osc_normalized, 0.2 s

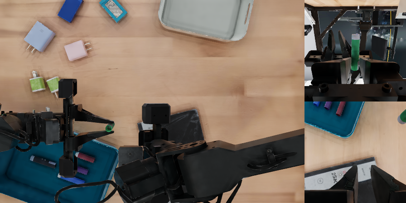R -120 9 134, 0 37 -93, 100 -1 0, 16. L -74 77 168, -1 -100 -3, 100 -1 0, 14. Camera 4 -3 858, -4 -1 -100, -1 -100 1

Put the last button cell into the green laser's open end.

[-0.056, -0.039, -0.077, -0.038, -0.003, -0.004, 0.61, 0.000, 0.000, 0.000, 0.000, 0.000, 0.000, 1.00]
